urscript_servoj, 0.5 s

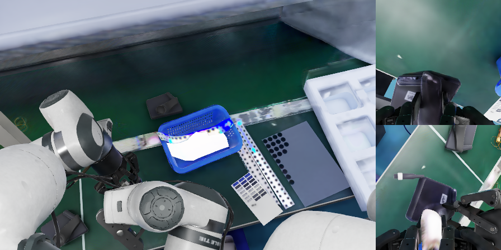R joints -52 -26 118 -125 15 154 -66, 283 205 203, 34 18 -92, 76 53 38, 28. L joints -38 -1 26 -145 -21 122 -29, 336 221 150, -38 -24 -89, 53 -85 0, 37. Camera 37 141 1045, 44 -13 -89, -29 -96 0
servoj([-0.9130, -0.4465, 2.0674, -2.1854, 0.2652, 2.6839, -1.1452]) # right
rq_move(174) # right
servoj([-0.6599, -0.0194, 0.4595, -2.5306, -0.3698, 2.1241, -0.5142]) # left
rq_move(150) # left

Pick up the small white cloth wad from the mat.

servoj([-0.7257, -0.3575, 1.8818, -2.2805, 0.1710, 2.6824, -1.0946]) # right
rq_move(254) # right
servoj([-0.6592, -0.0193, 0.4605, -2.5306, -0.3681, 2.1243, -0.5116]) # left
rq_move(255) # left
